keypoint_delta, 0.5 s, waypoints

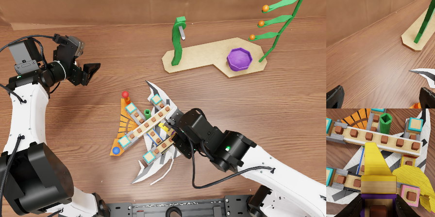R 42 734 185, -44 82 37, 62 -2 78, 31. L -236 659 405, 54 53 66, 78 -1 -63, 76. Camera 888, 0 94 34, 100 0 0

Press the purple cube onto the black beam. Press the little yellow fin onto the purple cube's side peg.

R477505507543508532510510479 L460498541474521520453532487
